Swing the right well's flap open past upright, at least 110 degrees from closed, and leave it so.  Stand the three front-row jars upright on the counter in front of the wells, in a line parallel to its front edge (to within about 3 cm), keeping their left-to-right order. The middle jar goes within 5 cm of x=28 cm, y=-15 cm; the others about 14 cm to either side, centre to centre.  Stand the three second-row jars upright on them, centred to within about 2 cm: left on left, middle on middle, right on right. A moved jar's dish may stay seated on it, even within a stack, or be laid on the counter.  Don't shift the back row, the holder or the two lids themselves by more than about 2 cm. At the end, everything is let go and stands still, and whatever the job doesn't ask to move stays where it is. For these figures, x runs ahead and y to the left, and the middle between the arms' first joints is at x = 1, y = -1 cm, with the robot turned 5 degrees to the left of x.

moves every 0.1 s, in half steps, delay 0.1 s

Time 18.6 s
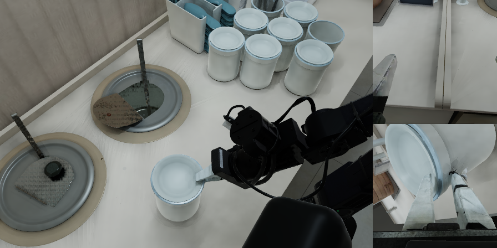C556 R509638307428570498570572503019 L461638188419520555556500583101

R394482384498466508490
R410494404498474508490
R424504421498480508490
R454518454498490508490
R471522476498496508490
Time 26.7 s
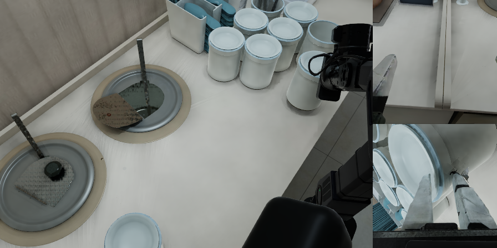C556 R589642382510574566489567426021 L461638188419520555556500583101

R499464506513500498490
R501468512513500498490
R500470514513500498490
R500470514512498497490
R502470513512498497490
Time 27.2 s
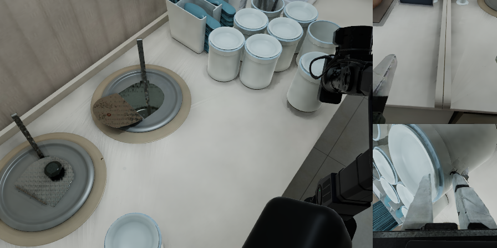C556 R589641380510574566488567427021 L461638188419520555556500583101

R503470515513500498490
R501470516513500498490
R500470514513498498490
R500470514513498498490
R501470516512500497490
R501470516512500497490
R500470514513498498490
R499470516513498498490
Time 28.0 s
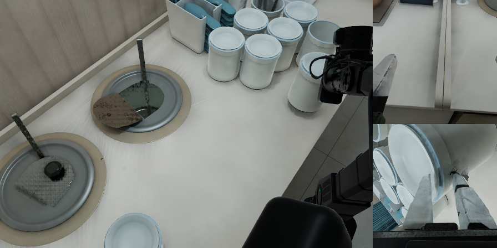C556 R589641380511574566488567427021 L461638188419520555556500583101

R499470516513498498490
R499470516513498498490
R499470516513498498490
R490470507513494498490
R479470497515492497490
R455470477515482497490
R435470462515474497490
R412468442514460500490
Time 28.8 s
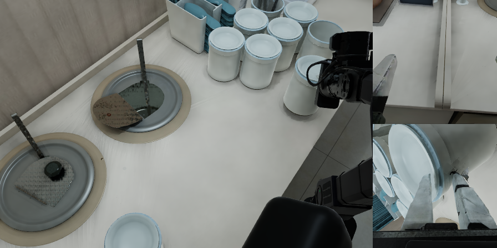C556 R584641375507574567493567426021 L461638188419520555556500583101

R394466427517450500490
R384464419518438502490
R379462415519428504490
R382462419517422508490
R386464418516420509490
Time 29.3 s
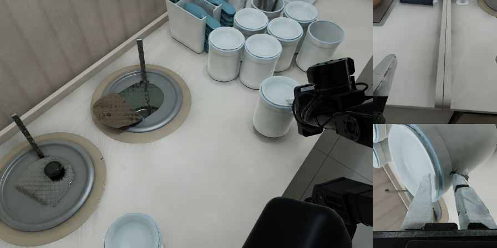C556 R562641356479573565524568431021 L461638188419520555556500583101

R390468420514422510490
R392470419512420511490
R390472413509416513490
R388472410507418514490
R385474406506422513490
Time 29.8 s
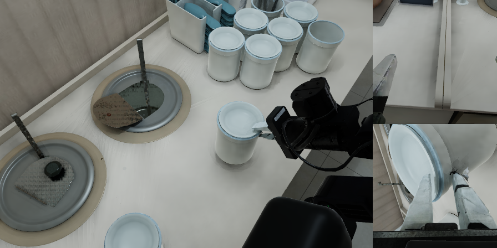C556 R541639337444571543557571458021 L461638188419520555556500583101

R381476400503422512490
R380478395501430512490
R382476399501442512490
R403490418502456511490
R423504434500468510490
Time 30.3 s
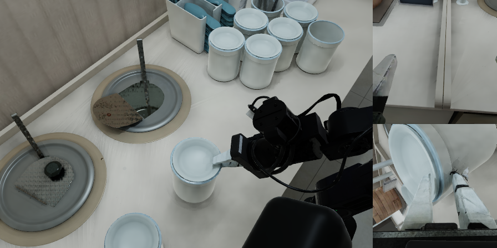C556 R518639316428568510568573493021 L461638188419520555556500583101

R454518464498482508490
R476524483499492506490
R491524497499498503490
R494518499501500502490
R496512501501500502490
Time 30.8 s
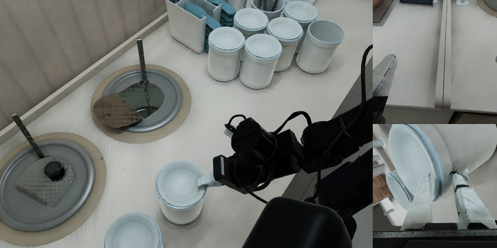C556 R512647310429570501570571500021 L461638188419520555556500583101

R497510499500500500490
R500508500
hold
R498502501501500502525
R498502501500500500525
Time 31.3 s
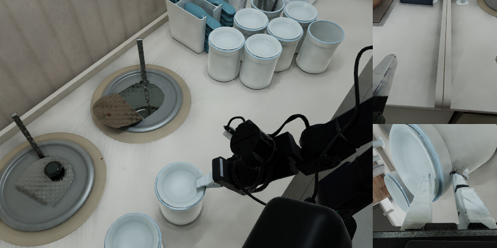C556 R512648310428569501569572500023 L461638188419520555556500583101

R500502500500500500519
hold
hold
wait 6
R507488500
R514474500
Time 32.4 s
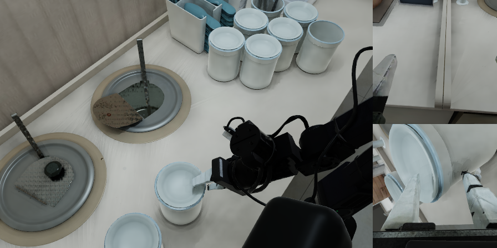C556 R512648310428569501570572500044 L461638188419520555556500583101

R531444503
R539414507
R562422545513512505500
R581442583524524503500
R593466608528540498500
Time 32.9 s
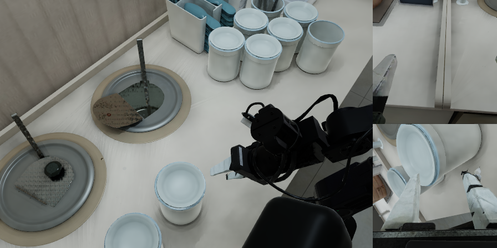C556 R523639314432573507573568503044 L461638188419520555556500583101

R597476618525554495500
R599478621525562490500
R604482628525570483500
R613484634523576477500
R625488640520580472500
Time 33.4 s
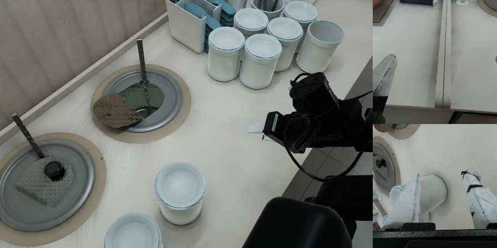C556 R543636337447574542578561490044 L461638188419520555556500583101

R635490645515578468500
R645492653511574463500
R653494657506564462500
R657496659500556461500
R660498657496542462500
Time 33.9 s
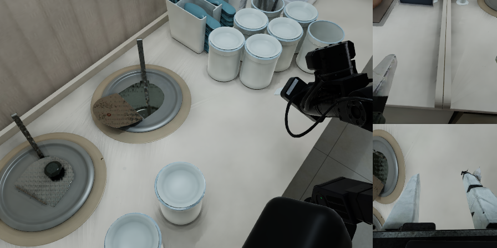C556 R563633361482575564582547468044 L461638188419520555556500583101

R652504648491532465500
R638512631486520473500
R620516616484508477500
R615514612485502479500
R612514610484496480500
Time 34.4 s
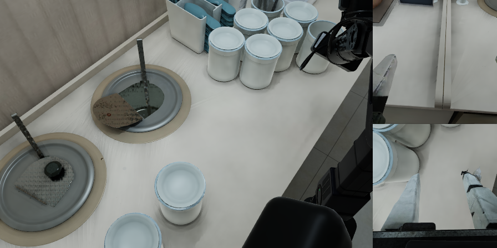C556 R592630392511577562588522458044 L461638188419520555556500583101

R610516611484492480500
R608518613483490482500
R594534598484492487500
R579548587489494491500
R549556558491498497500
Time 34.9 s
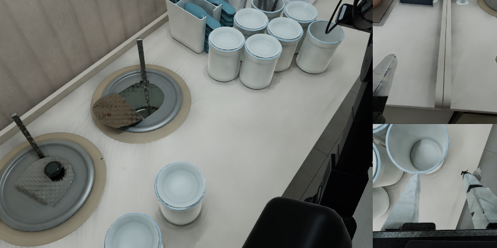C556 R613630417519580557594502467044 L461638188419520555556500583101

R529554536493502500500
R513534515
R506512508
R502498506
R501496504
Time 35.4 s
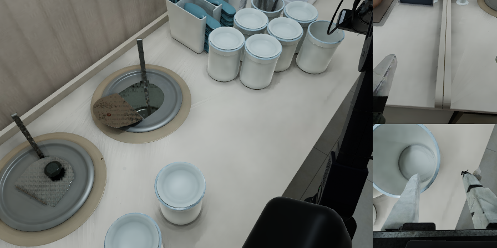C556 R618638423519583553594500467044 L461638188419520555556500583101

hold
R501496502
R501496502
R501496502
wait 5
R501506509
R503514515
R503530529500498500500
R502546538
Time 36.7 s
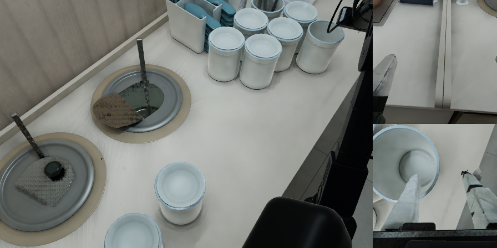C556 R619638425520582555594500467044 L461638188419520555556500583101

R501556530
R500560517
R499550506
R497544499
R497528499
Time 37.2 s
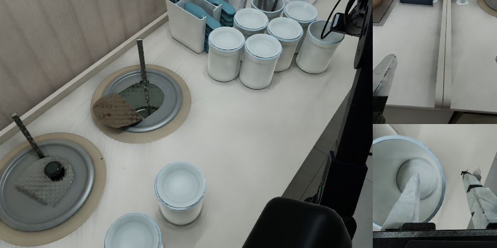C556 R620647431519581555595500468044 L461638188419520555556500583101

R497516499
R497508499498498501460
R499506498498498501460
R499506498498500501470
R499506498498500501490
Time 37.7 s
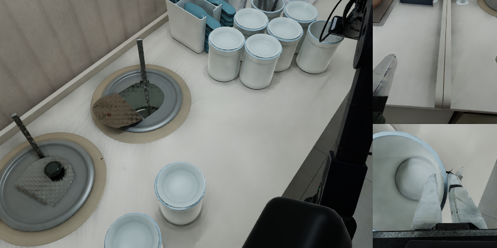C556 R619649431519581555595500468009 L461638188419520555556500583101

R501508497498500501492
R501508497498500501492
R501508497498500501492
R499492503502500499492
R500478507506500498492
R498458497
R497442488
R494434487
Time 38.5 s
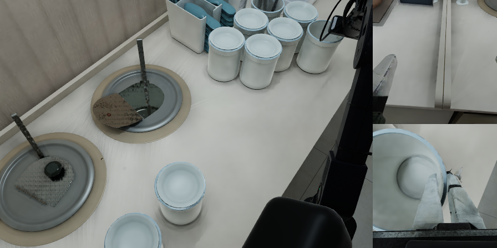C556 R619648430518582554595500468008 L461638188419520555556500583101

R497432492509502499493
R498444501511502498493
R501458504511500498493
R500470507511500498493
R502474506509500499493
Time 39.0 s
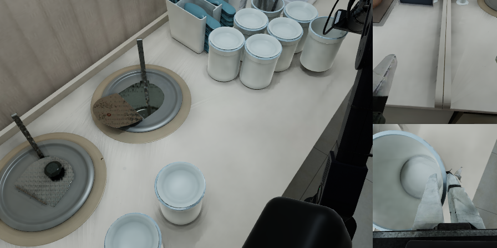C556 R618642427519583553595500467008 L461638188419520555556500583101

R502474506509500499493
R502474506509500499493
R502474506509500499493
R502474506509500499493
R500474507509500499493
R500474507509500499493
R501478504506500498493
R501482504
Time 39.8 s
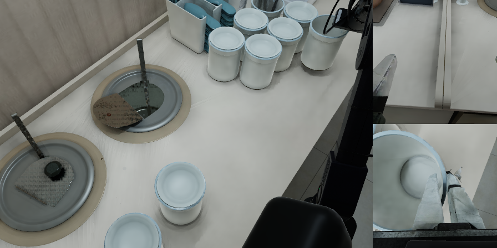C556 R618641428519582554594500467008 L461638188419520555556500583101

R501484504
R501484504
R501484504
R501484504
R501484504
R501484504
R501484504
R501486504
R501490504
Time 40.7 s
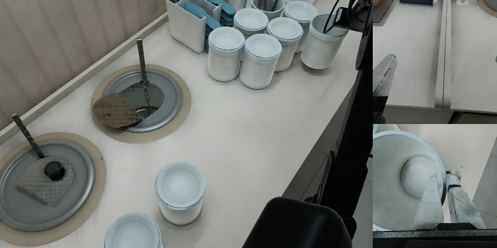C556 R618640428519581555594500467008 L461638188419520555556500583101

R501494502
R501496502
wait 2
R499498488
R500498476
R498498443500504500493
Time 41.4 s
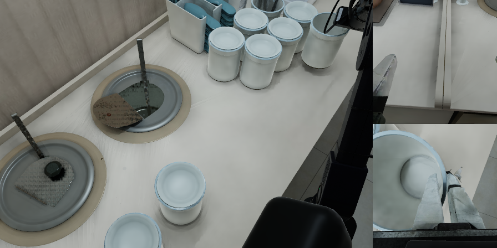C556 R618639427520581556594500467008 L461638188419520555556500583101

R498498422501508502493
R479494395499506503493
R465488381
R434484383503496501493
R414484392504490502493
